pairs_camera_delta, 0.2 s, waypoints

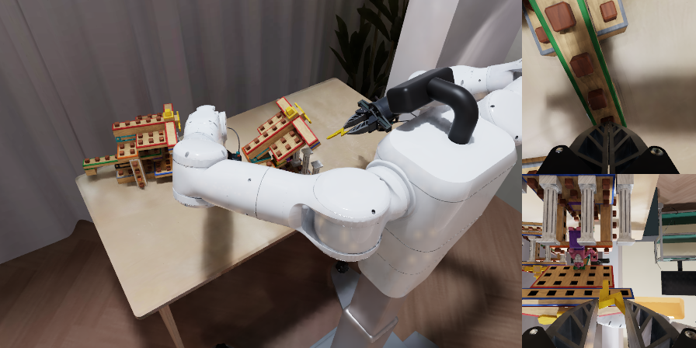R 252 -130 1139, -89 46 -4, 37 66 -65, 21. L -139 47 1194, 1 70 72, 8 71 -70, 0. Camera 957, 0 -70 -71

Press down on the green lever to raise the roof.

R: position x=+0 y=+0 z=+0 grip=-21 | L: position x=+2 y=+9 z=+2 rotation rx=-0.7 ry=+0.1 rz=+0.2
